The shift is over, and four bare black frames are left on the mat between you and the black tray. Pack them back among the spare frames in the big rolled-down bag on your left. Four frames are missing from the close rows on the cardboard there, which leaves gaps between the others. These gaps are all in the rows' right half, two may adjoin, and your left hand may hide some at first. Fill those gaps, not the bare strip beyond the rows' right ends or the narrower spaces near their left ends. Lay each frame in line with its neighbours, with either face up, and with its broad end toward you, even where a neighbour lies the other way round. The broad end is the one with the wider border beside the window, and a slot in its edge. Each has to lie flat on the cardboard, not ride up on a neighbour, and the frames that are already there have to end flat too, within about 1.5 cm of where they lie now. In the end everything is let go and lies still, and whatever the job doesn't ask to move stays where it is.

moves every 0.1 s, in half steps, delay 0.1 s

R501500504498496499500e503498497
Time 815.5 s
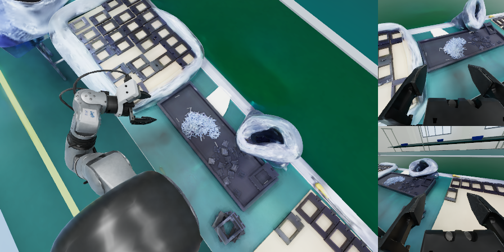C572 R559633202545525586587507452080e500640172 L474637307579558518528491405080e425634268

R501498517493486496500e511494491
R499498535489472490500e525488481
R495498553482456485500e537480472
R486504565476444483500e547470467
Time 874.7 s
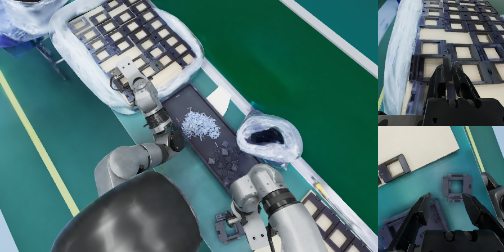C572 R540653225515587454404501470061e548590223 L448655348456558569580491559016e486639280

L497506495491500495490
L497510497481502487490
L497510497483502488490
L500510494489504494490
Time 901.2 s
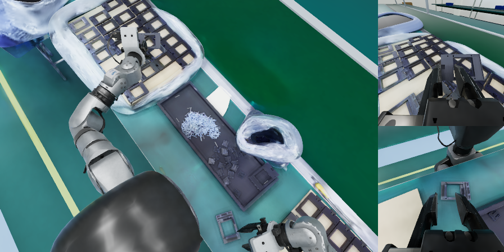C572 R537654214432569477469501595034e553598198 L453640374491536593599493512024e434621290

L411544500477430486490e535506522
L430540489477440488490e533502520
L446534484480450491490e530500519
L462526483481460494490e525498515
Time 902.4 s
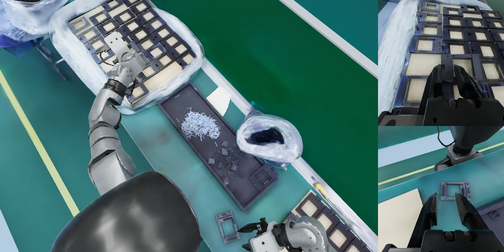C572 R537654214432569477469501595034e553598198 L435654370452559565577492563024e442623295

L504482508
L503488505
L501492503
L499494502
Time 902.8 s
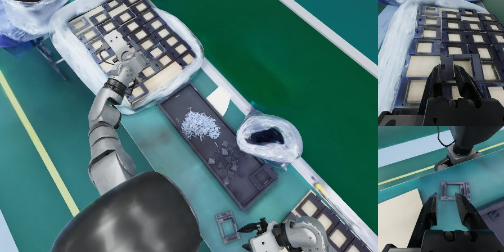C572 R537654214432569477469501595034e553598198 L436653370453558566577491563024e442623295

hold
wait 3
L500508500
L500514500
L500516500
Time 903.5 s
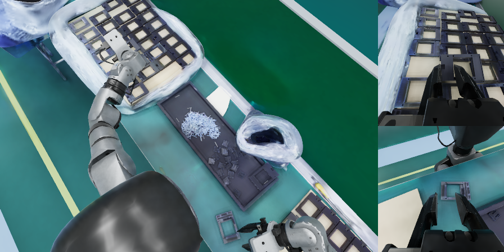C572 R537654214432569477469501595034e553598198 L436652371452557567577491563024e442623295

L502518501
L502516501
L501516498
L501518498
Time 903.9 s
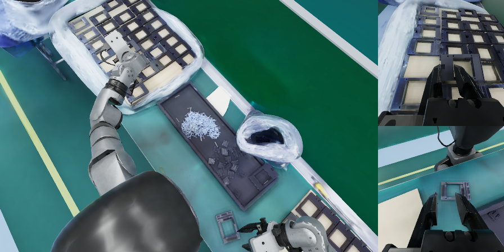C572 R537654214432569477469501595034e553598198 L436654371452557567577491563024e443624295

L503516499
L501514498
L503510499
L503508499
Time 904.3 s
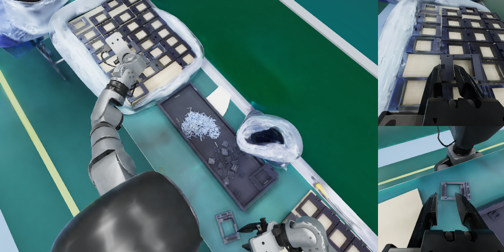C572 R537654214432569477469501595034e553598198 L436655371452557567577491563024e443624295

L503508497
L506506496
L506506494
L506504494
L504508495492502493490
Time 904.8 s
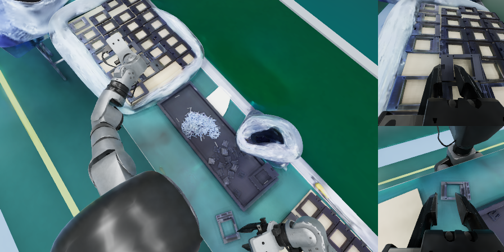C572 R537654214432569477469501595034e553598198 L436656370452557567578491563024e443624295

L501510498484502486490
L499514497477504482490
L498512499475504479490
L497514495484502486490
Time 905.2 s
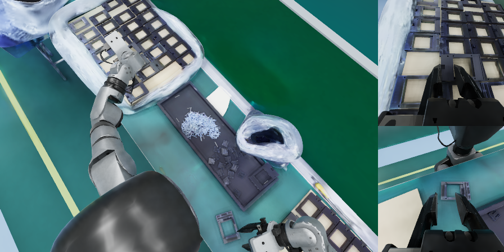C572 R537654214432569477469501595034e553598198 L436656371459568561578491562024e444622297

L496514492490500492490
L499510496494500500490
L503506499492500504490
L500506500488500511490
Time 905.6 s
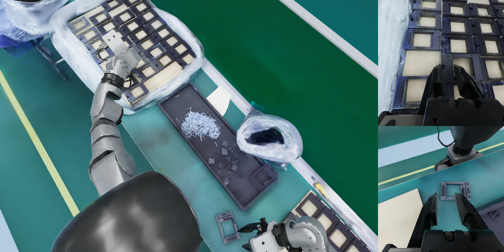C572 R537654214432569477469501595034e553598198 L436657370460571558577491563024e446620298

L496504499486502516490
L492506497489502513490
L491508495492500510490
L493506496496500505490
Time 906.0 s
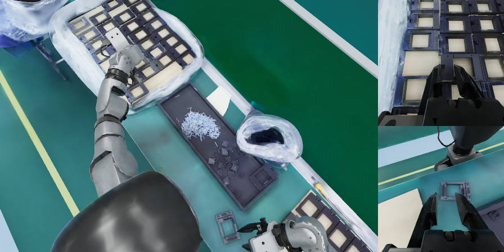C572 R537654214432569477469501595034e553598198 L437657371457571556578498563024e449618300

L496506494
L497506495
L497506495
L499506496
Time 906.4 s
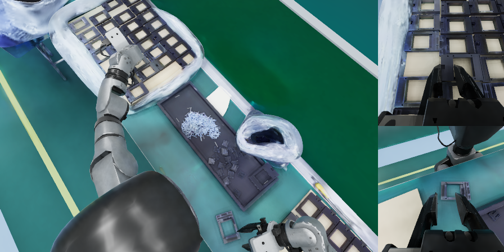C572 R537654214432569477469501595034e553598198 L436657371456571556578499563024e449618300

L499506496
hold
hold
hold
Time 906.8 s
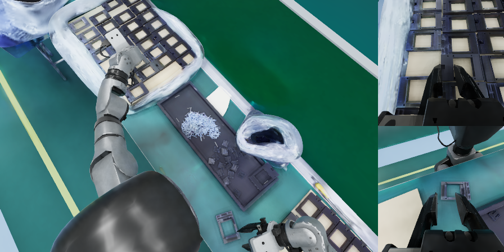C572 R537654214432569477469501595034e553598198 L435658370455571554578501563024e449618300

hold
hold
L502498501500500500514
L501498503500500500508
hold
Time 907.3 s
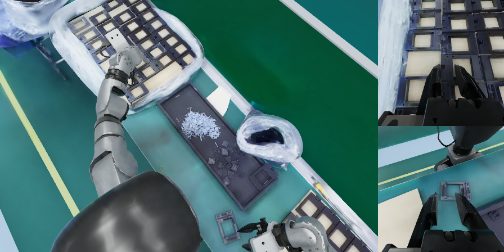C572 R537654214432569477469501595034e553598198 L436658370456571555578501563033e449618300

hold
hold
hold
hold
L500488500
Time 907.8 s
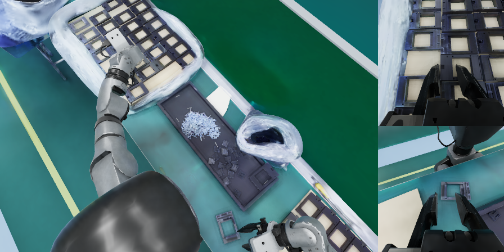C572 R537654214432569477469501595034e553598198 L436658370455571554578501563032e449617300

L500476500
L502470501
L506468496
L508470490
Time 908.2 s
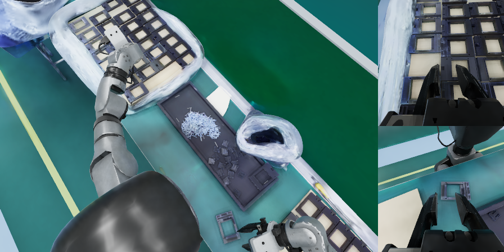C572 R537654214432569477469501595034e553598198 L436654370454571554578502563032e448617300

L512468489
L514466490
L516466491
L514464490
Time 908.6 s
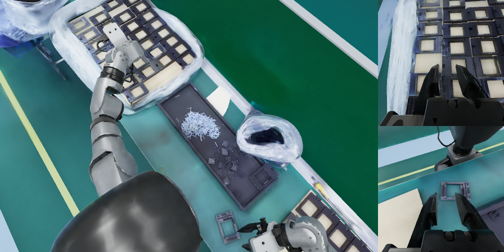C572 R537654214432569477469501595034e553598198 L437649368454571554578503563032e446617299

L514464490e497508497
L509472492e501512498
L503482497
L498488499
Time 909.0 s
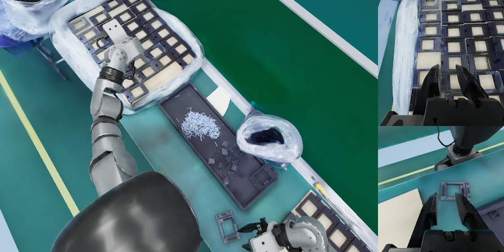C572 R537654214432569477469501595034e553598198 L439645366455571554578502563032e445617299

L500494500
L502496501
hold
hold
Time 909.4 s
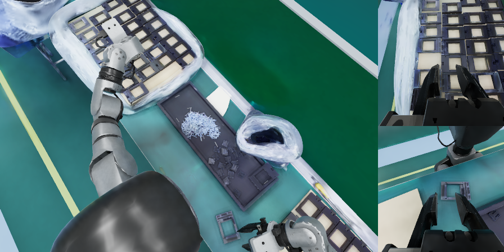C572 R537654214432569477469501595034e553598198 L439644366455571554578501563032e445617299

R485524493
R473550487500502500500
R468562483
R482546492
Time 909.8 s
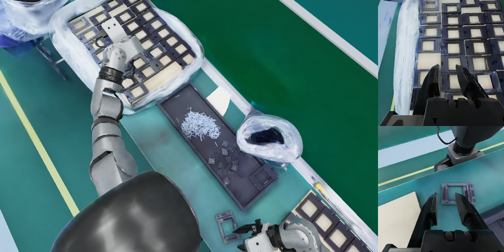C572 R533661212430568478471501596034e553601198 L439644366456571554578500563032e445617299

R494532500
R499518502503500499494
R502510501501500498494
R502502501502500501468
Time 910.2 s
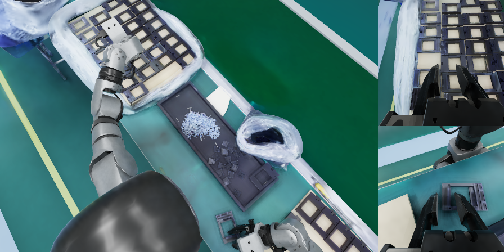C572 R532665212431569478470501595029e553604198 L439644366456571554578501563032e445617299

R500500500500500500470
R497500501500500500485
R497498501500500500485
R502500501500500500485
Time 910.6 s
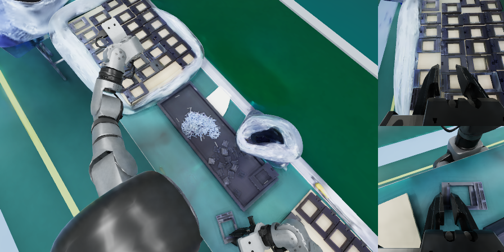C572 R533665212431569478471501596015e553603197 L439644366456571554578501563032e445617299

R502484501
R500468500
R487450513
R476444521
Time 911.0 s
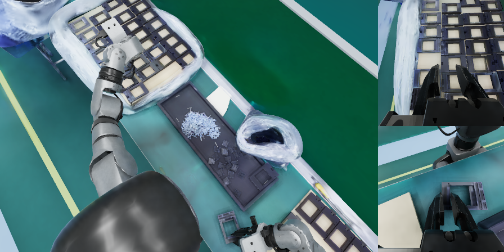C572 R533660213432571479471500596015e553600197 L439644366456571554578501563032e445617299

R467440529
R465440528
R475462517
R485484506
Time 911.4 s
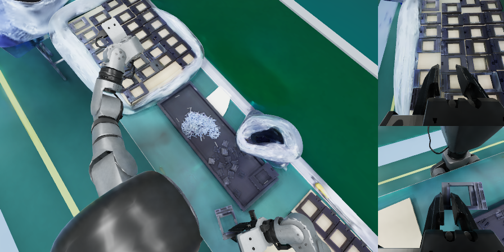C572 R529650218432570479470500596015e552593196 L439644366456571554578501563032e445617299

R494498500
R496498501
hold
R495498509e501500504
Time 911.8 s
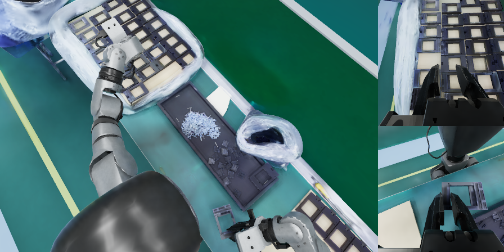C572 R528650218431570479471501596015e552592197 L439644366456571554578501563032e445617299

R490498530504504501490e501500515
R481496563509510505490e504502531
R467494597514518509490e503502547
R453490626515526511490e502504562
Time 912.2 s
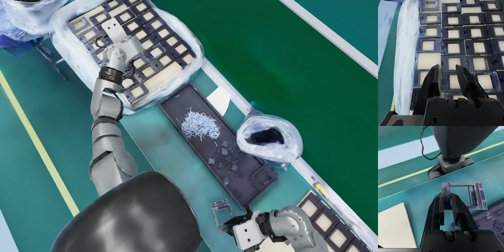C572 R525650226428568483474497597015e553592202 L439644366456571554578501563032e445617299

R440488644514530513490e496504575
R428486655514534515490e488504585
R418484660511538517490e480504590
R411486658508542515490e469504591
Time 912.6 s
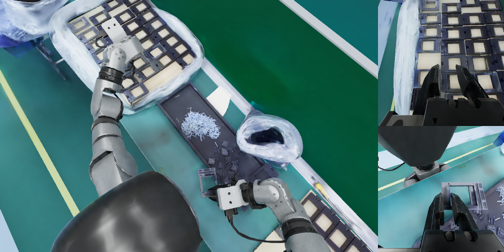C572 R512649251421561499491489599015e550593216 L439644366456571554578501563032e445617299

R401492648504542514490e460504592
R396500632499540508490e449504588
R398510613495540503490e443504582
R401518591490536499490e438504572
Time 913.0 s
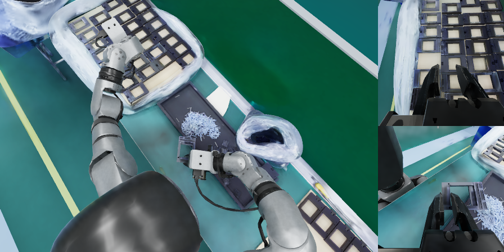C572 R492650273420557516513491599015e542594232 L439644366456571554578501563032e445617299

R409526568487532494490e435504562
R421532547488528492490e436504550
R433534530489524488490e442504540
R447532518491520489490e452506530
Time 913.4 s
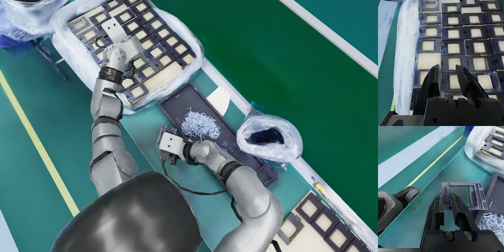C572 R476656281426563522527499596015e531595242 L439644366456571554578501563032e445617299

R463524511493516489490e463504521
R478512509496510492490e477502511
R490502509499506497490e490500505
R495496509
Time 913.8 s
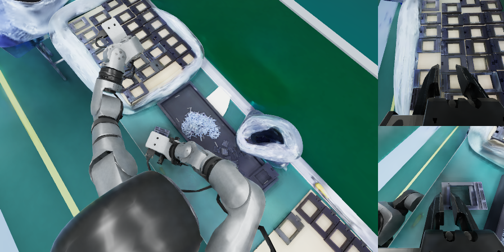C572 R471660281431568523533502594016e526596246 L439644366456571554578501563032e445617299

R497494509
R497494508
R497494508
R496494505
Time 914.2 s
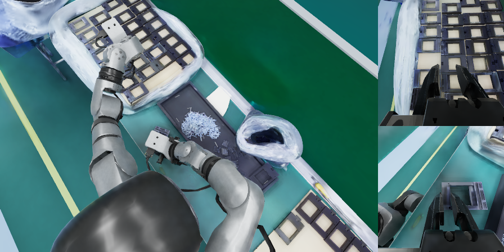C572 R471660281431568523534502594016e526596246 L439644366456571554578501563032e445617299

R496494505
R497496503
hold
hold
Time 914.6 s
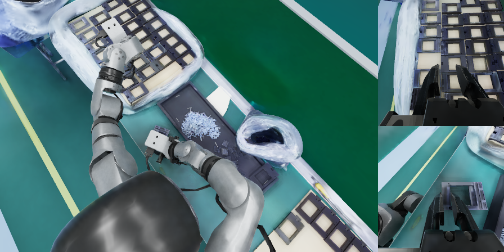C572 R471660282431568524534502594016e525597246 L439644366456571554578501563032e445617299

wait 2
R500522500
R500544500
R502538501
R508520503
R506506500501500498514
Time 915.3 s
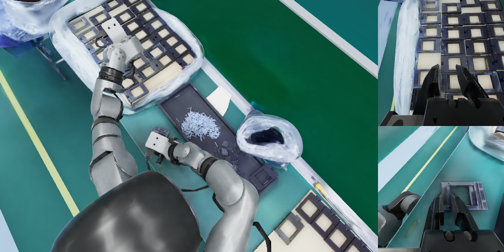C572 R470664283430567525535501594016e525601246 L439644366456571554578501563032e445617299

R503506497501500498510
R503504497500500500507
R504506495
R501504496
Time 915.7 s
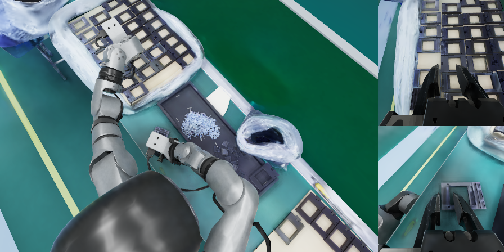C572 R470665283430567525535501594025e525601246 L439644366456571554578501563032e445617299

hold
R502484501
R502468501
R514460477500500500510
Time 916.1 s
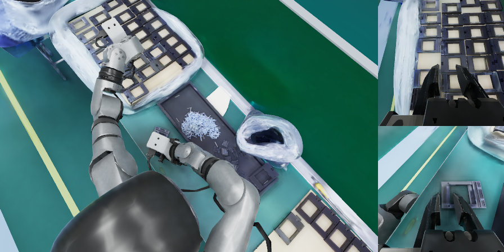C572 R471663283431568525534500594025e526599245 L439644366456571554578501563032e445617299

R528460455497500501510
R536462438497498501506
R522476455
R519478450
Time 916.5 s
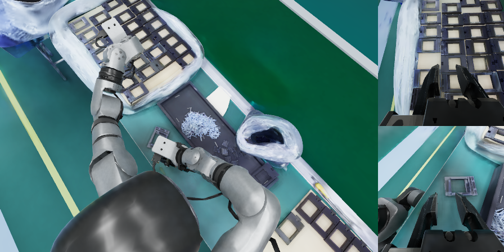C572 R478656276431568526535501594034e532591241 L439644366456571554578501563032e445617299

R531474447
R539468441
R521480450
R515484456
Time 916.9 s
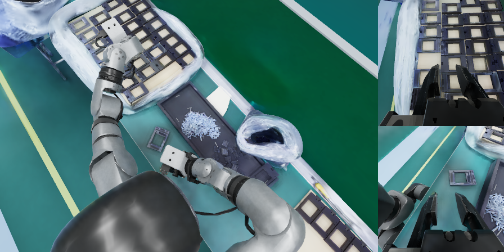C572 R484651268431567526536500593034e538585235 L439644366456571554578501563032e445617299

R519484464
R519484468
R514488471
R511490474
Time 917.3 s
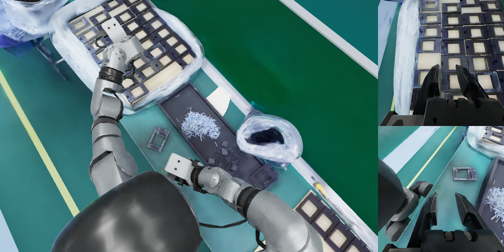C572 R488649264431567527536500593034e541582230 L439644366456571554578501563032e445617299

R510492478
R506494481
R505496485
R506496487
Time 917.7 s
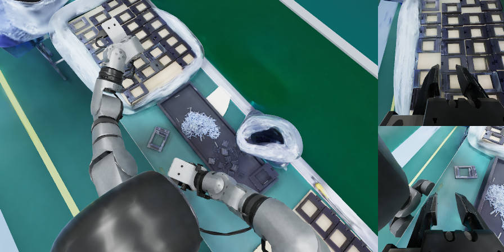C572 R489647261431567527536499593034e542580228 L439644366456571554578501563032e445617299

R506496487
R506496487
R505496487
R501498490
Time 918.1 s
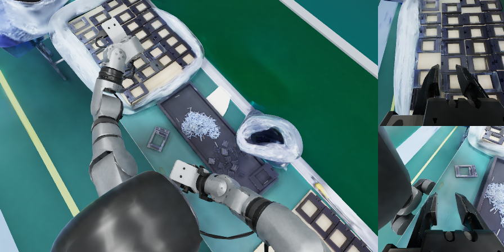C572 R491646260431567527536499593034e543579226 L439644366456571554578501563032e445617299

R500500494
R499502496
R499502496
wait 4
L500500500502502501500e498502499
